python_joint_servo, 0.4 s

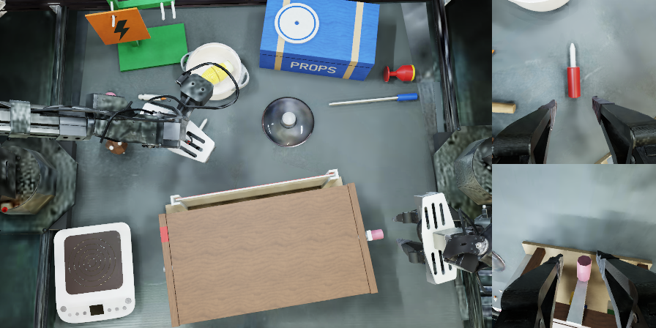R joints 49 -18 53 -24 57 -126, -113 -272 84, 22 25 -94, -96 -14 -26, 35. L joints 7 3 34 18 44 -64, 85 139 59, 22 -13 -97, -53 -85 -1, 38. Camera -163 12 949, 21 1 -98, -2 -100 -1
right.servo_j([0.850, -0.317, 0.929, -0.416, 0.989, -2.204])
right.gripper.move(0.035)
left.servo_j([0.115, 0.046, 0.601, 0.312, 0.764, -1.109])
left.gripper.move(0.038)

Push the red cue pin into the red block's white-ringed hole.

right.servo_j([0.850, -0.317, 0.930, -0.416, 0.989, -2.203])
left.servo_j([0.123, 0.118, 0.617, 0.341, 0.679, -1.142])
left.gripper.move(0.039)
